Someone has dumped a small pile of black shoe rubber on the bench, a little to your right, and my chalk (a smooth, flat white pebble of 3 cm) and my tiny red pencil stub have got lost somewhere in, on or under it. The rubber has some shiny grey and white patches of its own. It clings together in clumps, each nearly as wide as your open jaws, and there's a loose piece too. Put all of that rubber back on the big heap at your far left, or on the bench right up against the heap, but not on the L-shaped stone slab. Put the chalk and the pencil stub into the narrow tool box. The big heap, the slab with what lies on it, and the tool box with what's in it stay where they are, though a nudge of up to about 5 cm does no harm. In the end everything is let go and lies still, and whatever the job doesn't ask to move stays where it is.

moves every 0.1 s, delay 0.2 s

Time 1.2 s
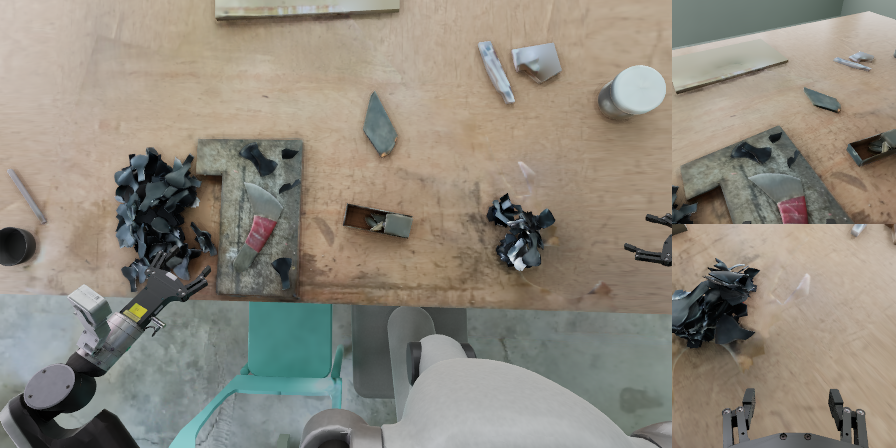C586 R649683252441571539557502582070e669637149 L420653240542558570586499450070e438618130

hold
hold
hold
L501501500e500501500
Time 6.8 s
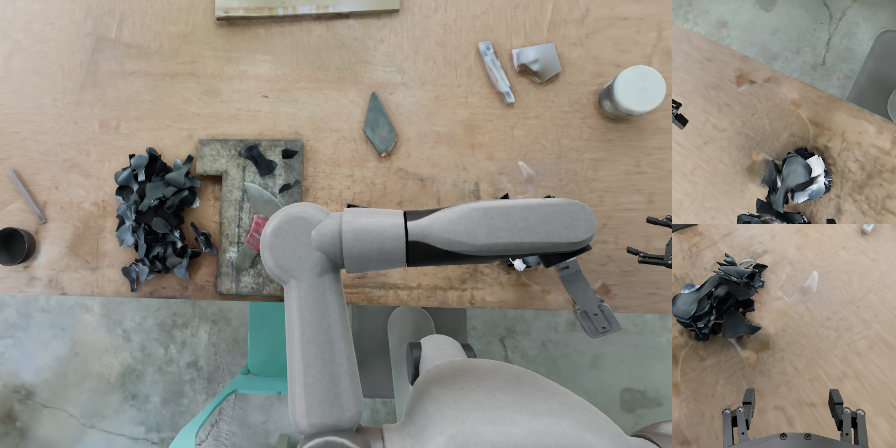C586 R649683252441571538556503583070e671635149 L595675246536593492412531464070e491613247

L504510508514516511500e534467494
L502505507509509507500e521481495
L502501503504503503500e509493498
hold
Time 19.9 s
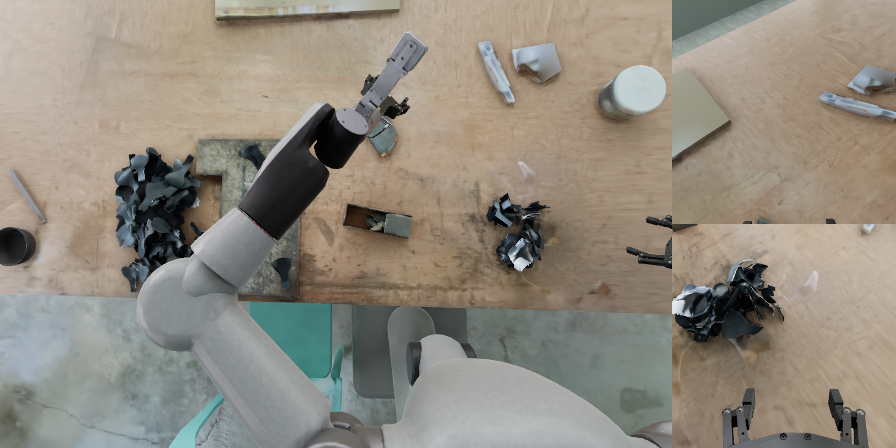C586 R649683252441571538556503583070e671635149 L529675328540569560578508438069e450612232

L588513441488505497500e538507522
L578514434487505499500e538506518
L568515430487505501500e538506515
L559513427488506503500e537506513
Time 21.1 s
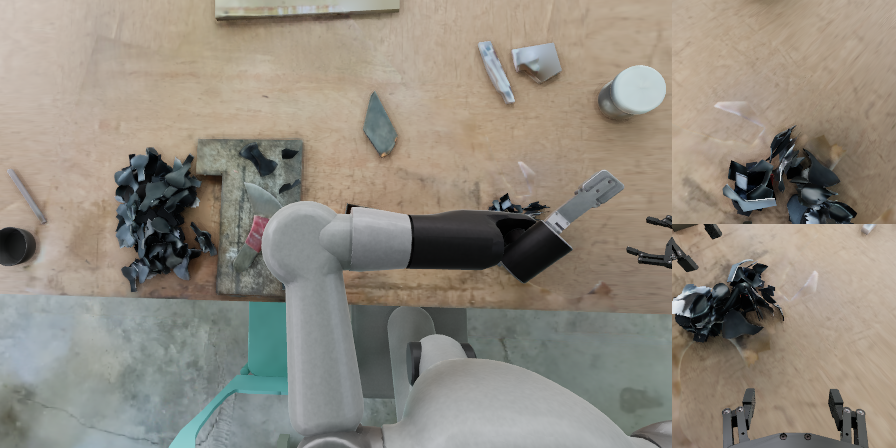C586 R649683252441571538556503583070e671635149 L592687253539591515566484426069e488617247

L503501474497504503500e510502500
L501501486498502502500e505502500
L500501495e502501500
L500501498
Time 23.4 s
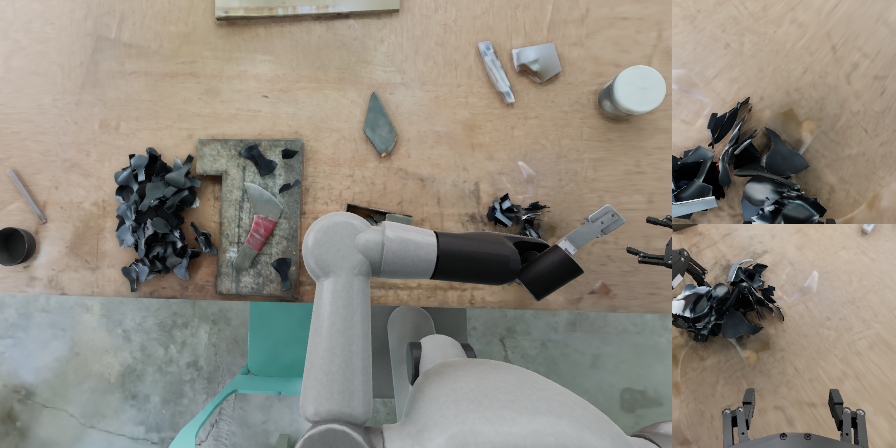C586 R649683252441571538556503583070e671635149 L599701241533594507561484423068e499632244

L500500501500500500489
L500500501500500500489
L500500501500500500489
L500500500500500500489
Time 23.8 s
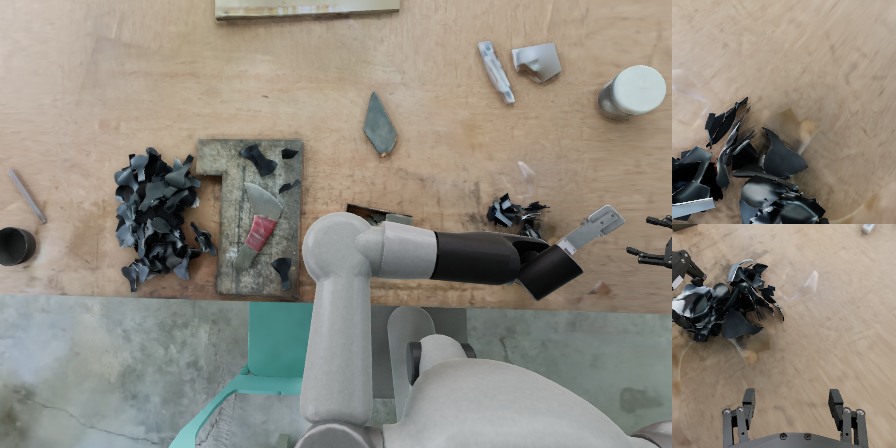C586 R649683252441571538556503583070e671635149 L599702241533594507561484423054e499632244

L500500500500500500489
L500500500500500500494
L500500500500500500494
L500494500500500500494
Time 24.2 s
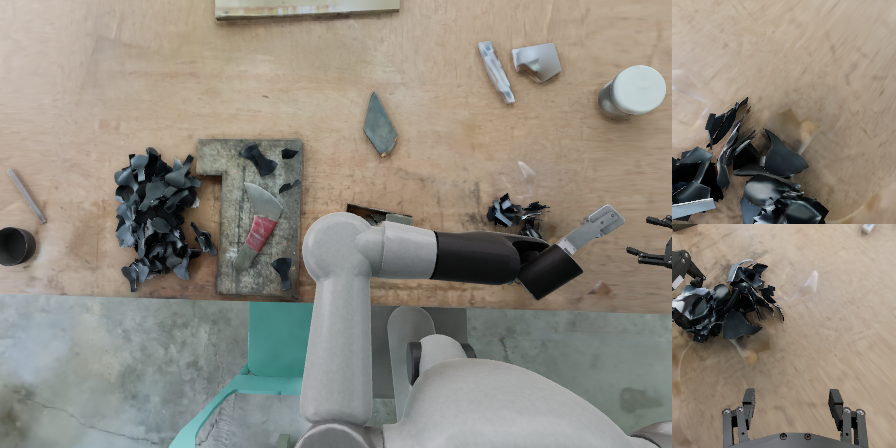C586 R649683252441571538556503583070e671635149 L599702241533594507561484423050e499632244

L500488500500500500504
L500489501
L498489501
L496487501
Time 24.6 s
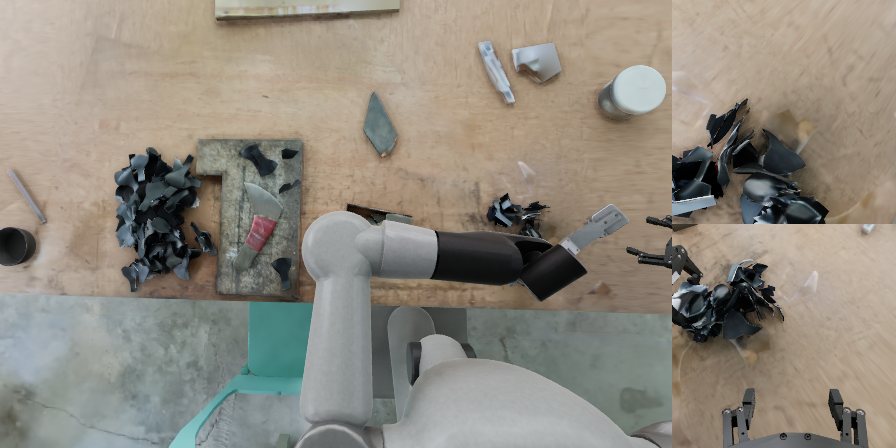C586 R649683252441571538556503583070e671635149 L599698241533594507561484423050e499631244

L496485502
L496486502
L496485501
L495485502
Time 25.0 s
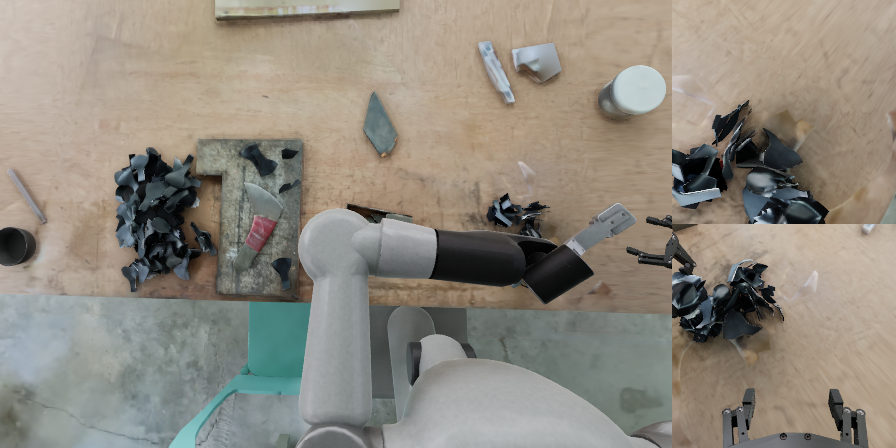C586 R649683252441571538556503583070e671635149 L598693241533594507561484423050e498628245

L496487502
L496487502
L496486501
L496485502e496481504
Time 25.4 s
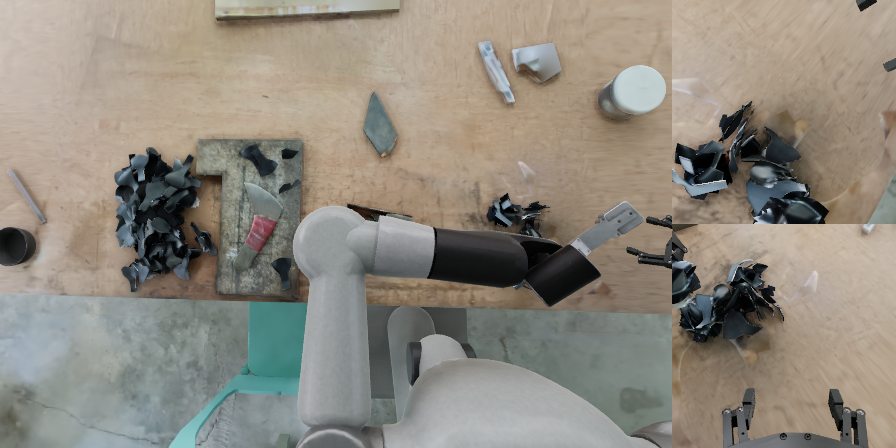C586 R649683252441571538556503583070e671635149 L596688241533594507561484423050e497625246

L496485502e496499500
L495485503
L497487497
L500490493497500498500e496517494
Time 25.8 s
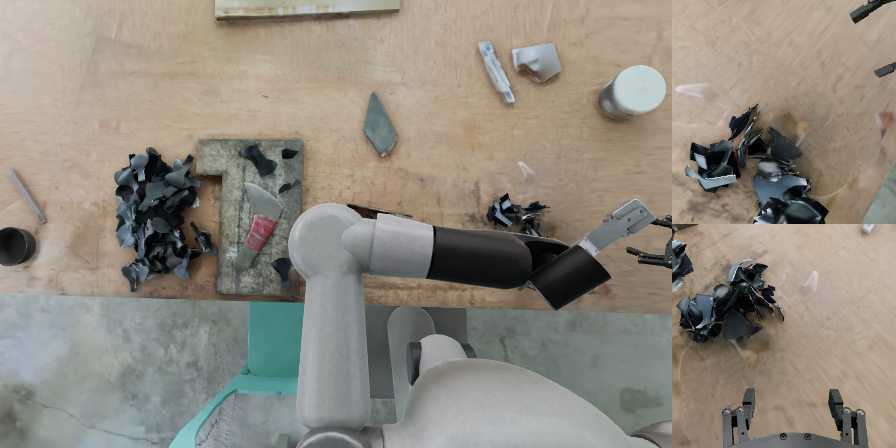C586 R649683252441571538556503583070e671635149 L594681243532594510562487422050e496625246

L498494498
L498498500
hold
hold
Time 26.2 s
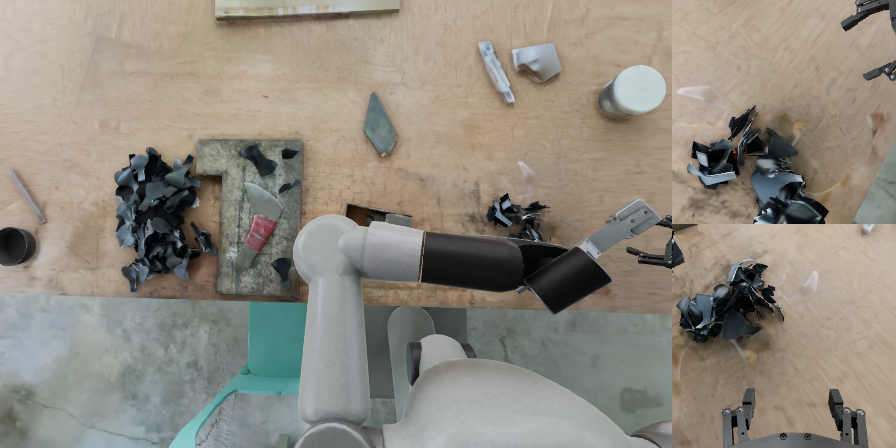C586 R649683252441571538556503583070e671635149 L594679242535593508561484422050e494632244

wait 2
L494503508501499501500e496496501
L477511533503495505500e484486505
L451517566507490510500e470470507
L422515597510484513500e456456506
L395503616511479514500e446445501
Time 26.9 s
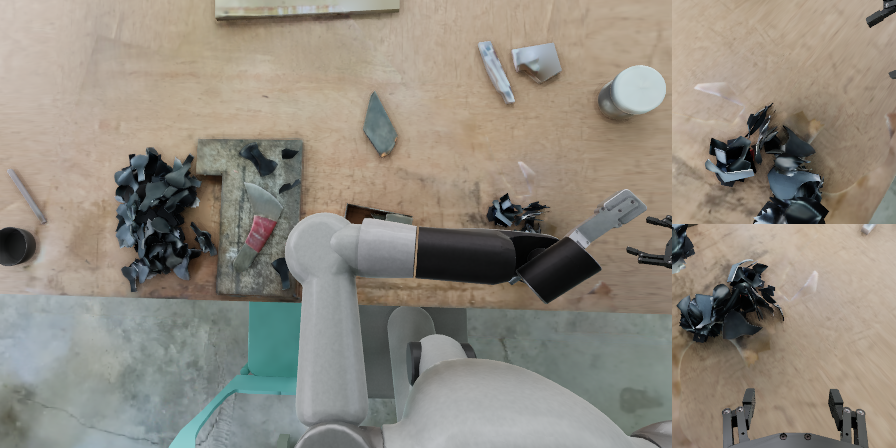C586 R649683252441571538556503583070e671635149 L585683253528595513567491426050e488627244

L429496575507486509500e467464498
L415484575507484508500e465463492
L379471587508478507500e452452482
L404472570508480505500e463464485
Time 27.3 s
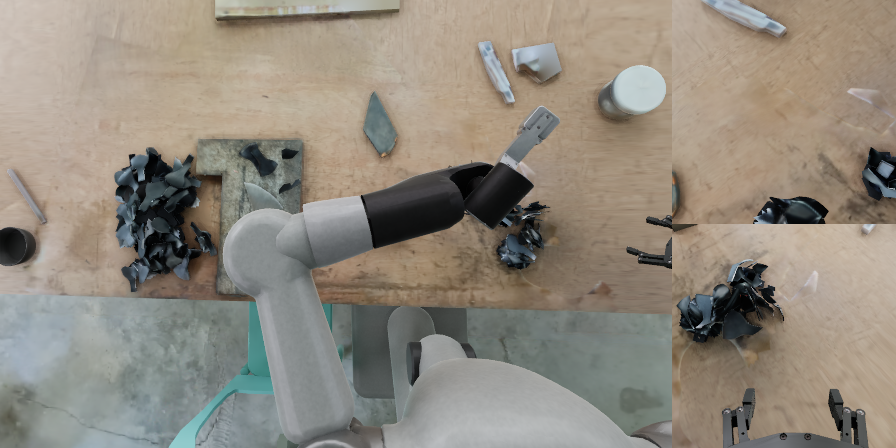C586 R649683252441571538556503583070e671635149 L552684287510596526581507441050e471610244

L407465552507482503500e467468480
L385457549507479501500e461465471
L409462539507482501500e470475477
L427467521505486499500e477482479
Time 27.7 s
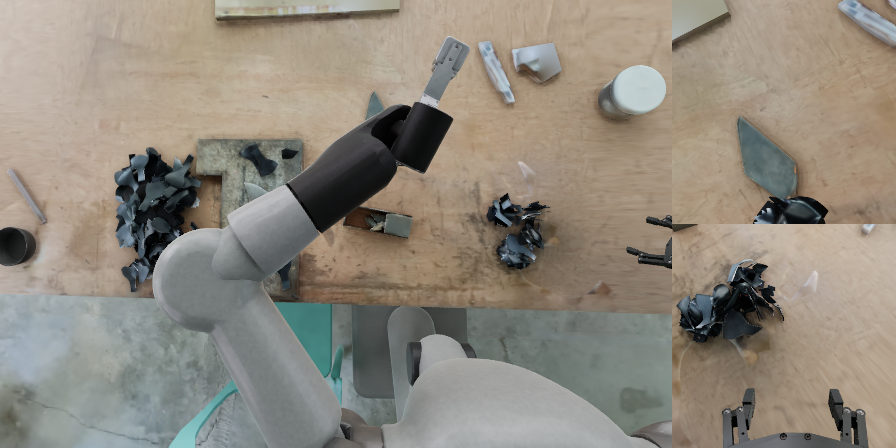C586 R649683252441571538556503583070e671635149 L506670314495593537594516471050e457597236

L428470515504487498500e478483477
L434471515505487499500e481487480
L475488504502495499500e493494492
L495497501
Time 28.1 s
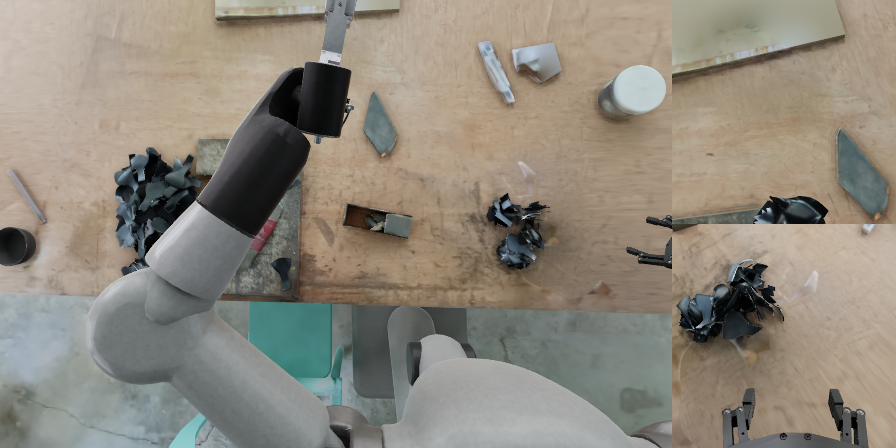C586 R649683252441571538556503583070e671635149 L479658321490590541598516489050e447590228

hold
hold
hold
hold
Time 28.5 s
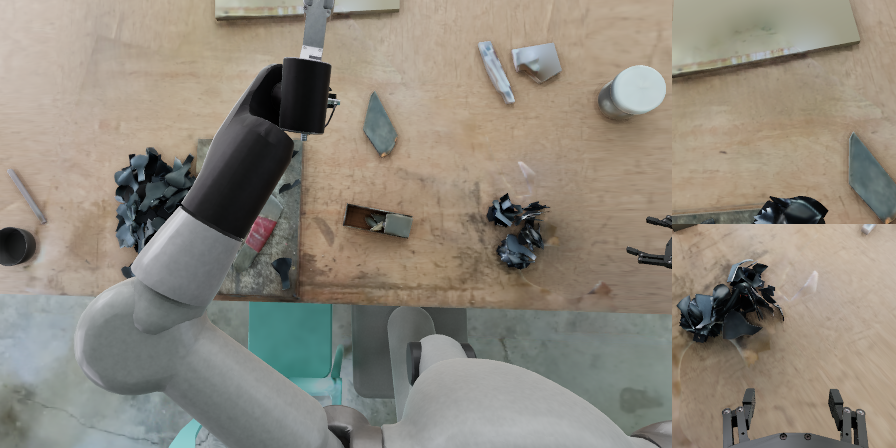C586 R649683252441571538556503583070e671635149 L477657321490590542598515490050e445590225

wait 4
L488505503501496499500e497503498
L452520509502485494500e487513492
L400541509505471490500e475526482
L349559497507461491500e466534470
L398541490503475496500e479522479
L381542471504473499500e479522474
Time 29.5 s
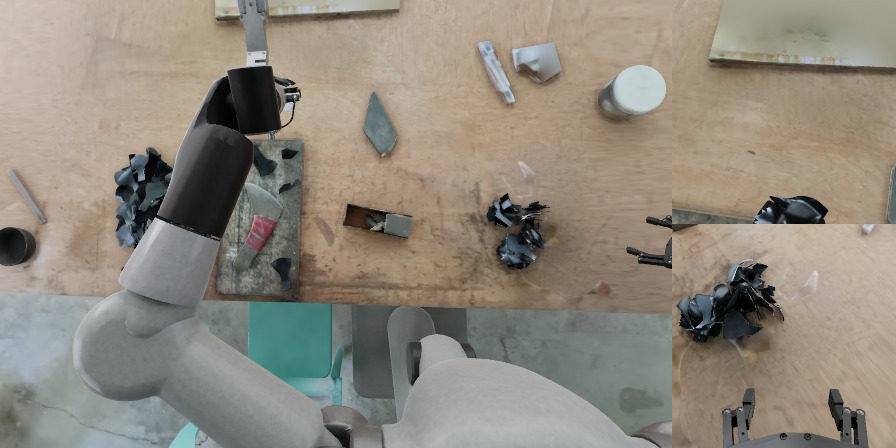C586 R649683252441571538556503583070e671635149 L442670325485588546597503525050e439596220

L341544451510467502500e475525463
L372536449504474504500e480518469
L393525440503480506500e486513473
L390516436506481509500e487512471
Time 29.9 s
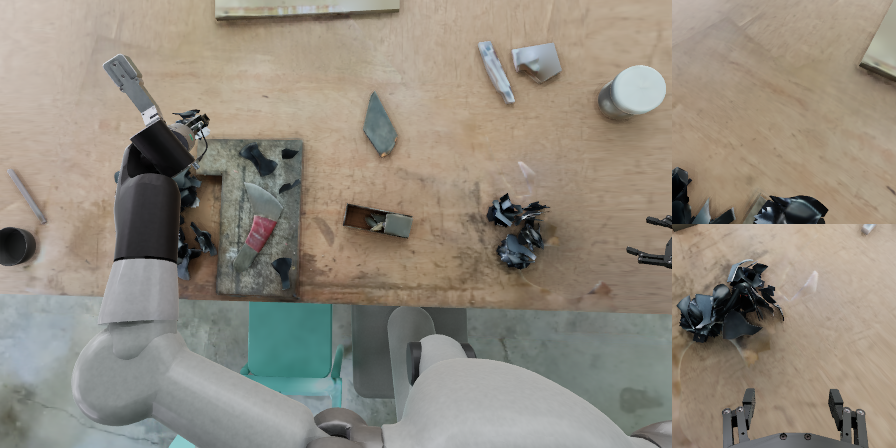C586 R649683252441571538556503583070e671635149 L391685310466583543580502559050e430605208

L415514441501484507500e490509478
L462507469499493503500e496504490
L486503489e499502497
L491502492
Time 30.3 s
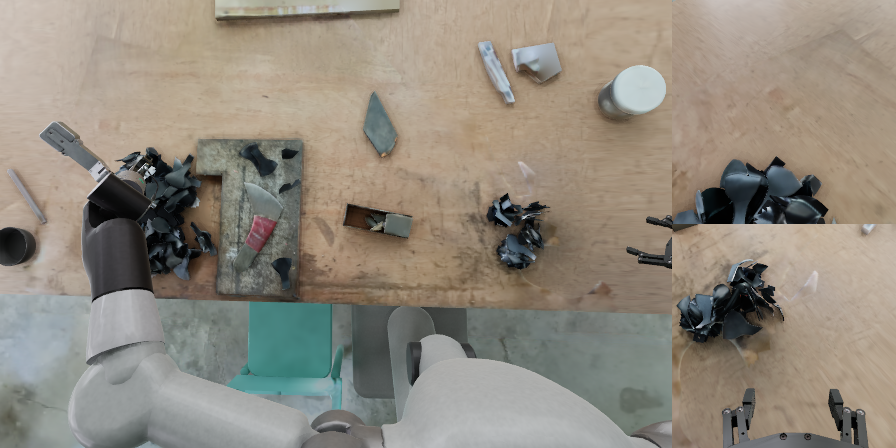C586 R649683252441571538556503583070e671635149 L362688293452578540569505573050e426608201

L499502498
L500502498
L500502499
L500502499
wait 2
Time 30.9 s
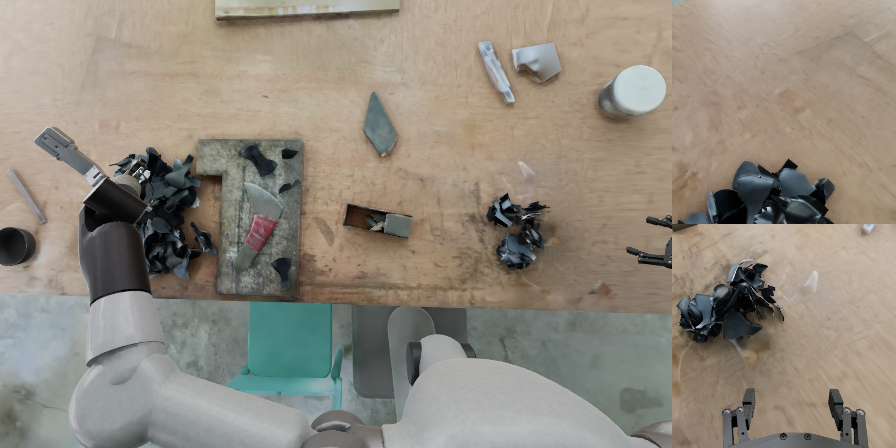C586 R649683252441571538556503583070e671635149 L359689291450577539567506574050e426609200

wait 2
L501506500
L500512500500499500500
L500515499
L500515499500498500500
L499510499
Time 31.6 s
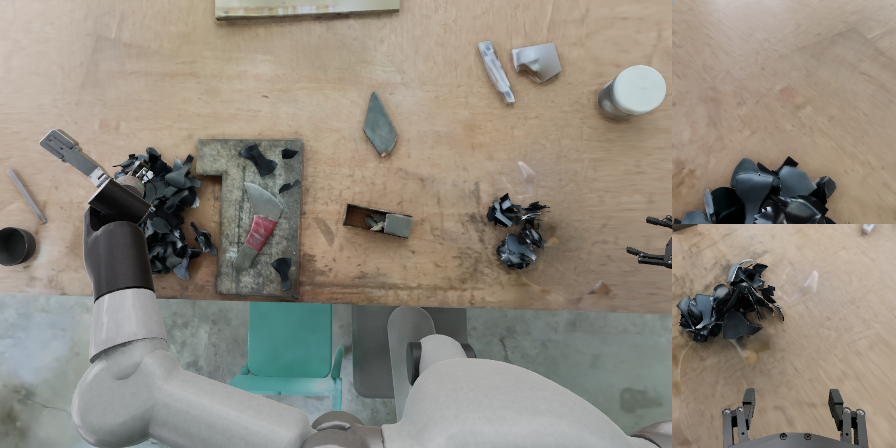C586 R649683252441571538556503583070e671635149 L359693291450577539567505574050e427610202

L499510500
L499512500
L500515499500499501500
L500515499
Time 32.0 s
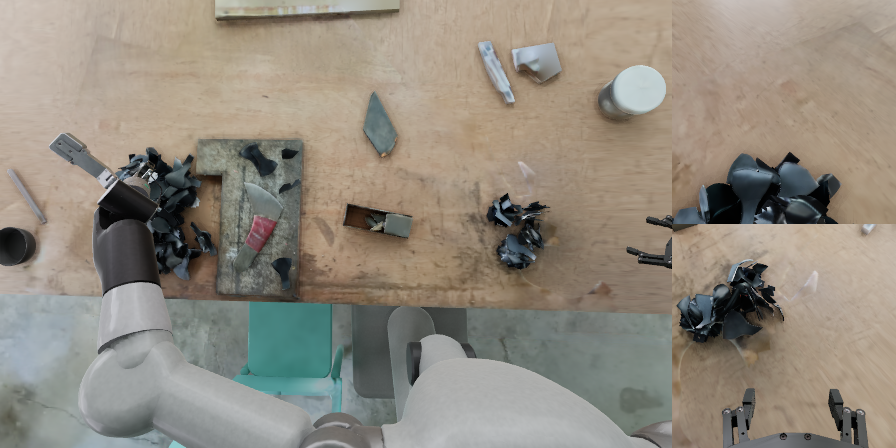C586 R649683252441571538556503583070e671635149 L359697291450577539566505575050e428612204

L501511499
L501506498499499500520
L501504498499499499521
L500501499499500500515
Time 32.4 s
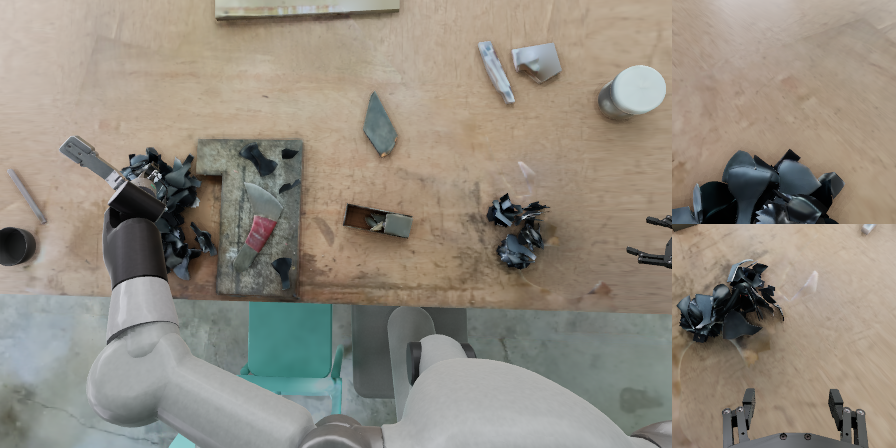C586 R649683252441571538556503583070e671635149 L359701291448577538564505577054e429614206

Le499504497
Le499504497
L500502498
hold
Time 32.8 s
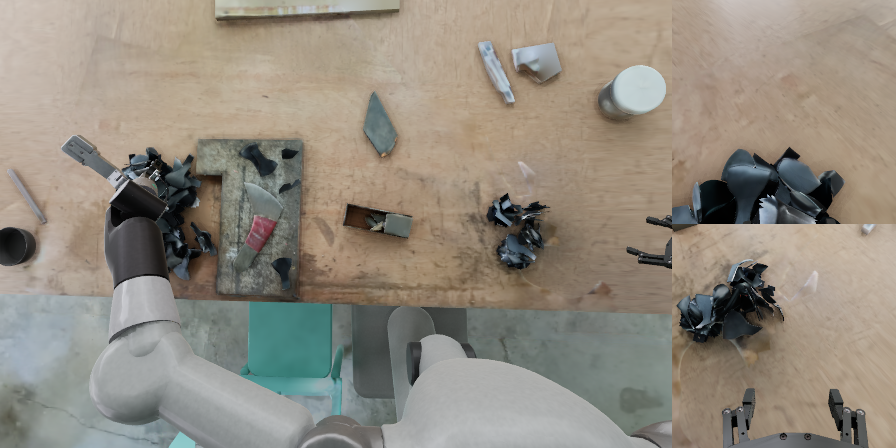C586 R649683252441571538556503583070e671635149 L359701291449577538564506576069e429614205

L501493499
L503487498500501500500
L503484498
L503484499501502500500
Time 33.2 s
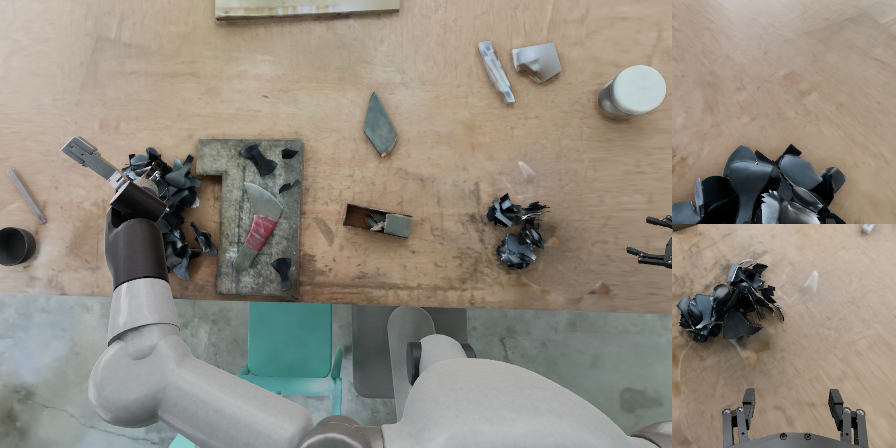C586 R649683252441571538556503583070e671635149 L360700290449577537565506576069e428613203

L504484499
L503485498
L503484499501501500500
L503484498500502500500
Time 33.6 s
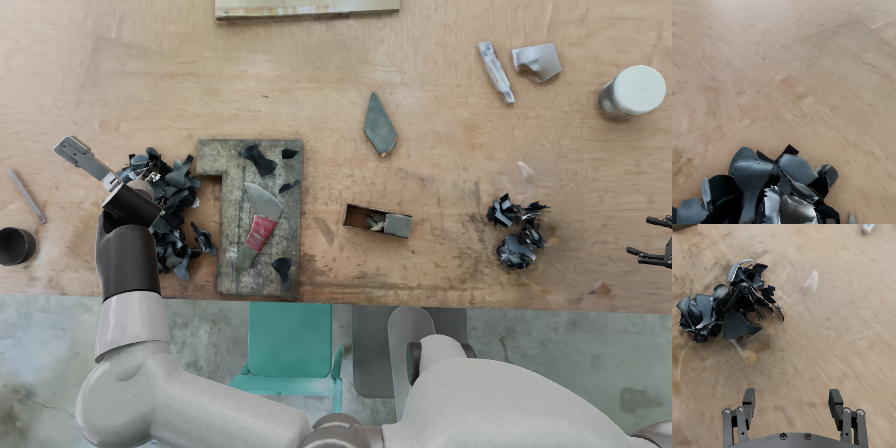C586 R649683252441571538556503583070e671635149 L362695289450577538566506575069e426611198

L502483498
L503483499501501500500
L503483499
L502484498501502500500
